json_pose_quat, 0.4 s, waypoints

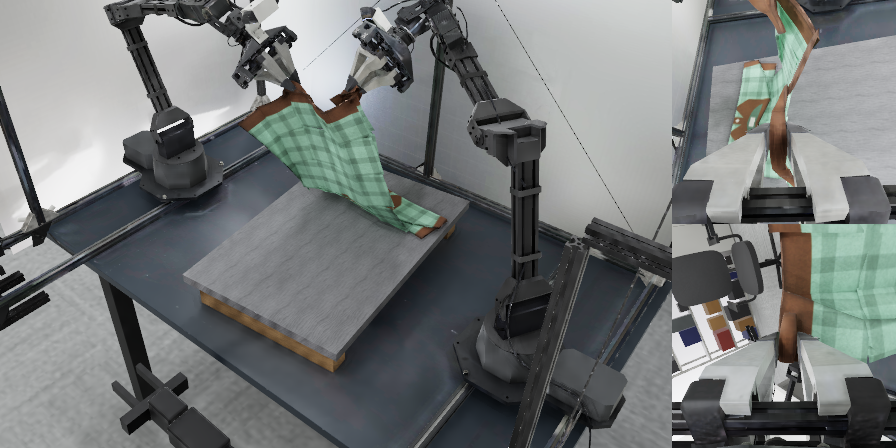R 56 -38 426, -77 28 -57, 52 -26 -82, 13. L 31 94 403, 20 -76 -62, -97 -7 -23, 12. Camera -827 -729 989, 60 50 -62, 64 -77 0
{"right": {"position": [0.056, -0.038, 0.426], "rotation": [0.368, -0.744, -0.484, 0.278], "gripper": 0.013}, "left": {"position": [0.031, 0.094, 0.403], "rotation": [0.212, 0.623, -0.649, 0.382], "gripper": 0.012}}

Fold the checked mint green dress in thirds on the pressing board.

{"right": {"position": [0.052, -0.039, 0.418], "rotation": [0.364, -0.736, -0.515, 0.246], "gripper": 0.000}, "left": {"position": [0.029, 0.097, 0.384], "rotation": [0.221, 0.618, -0.644, 0.393], "gripper": 0.000}}
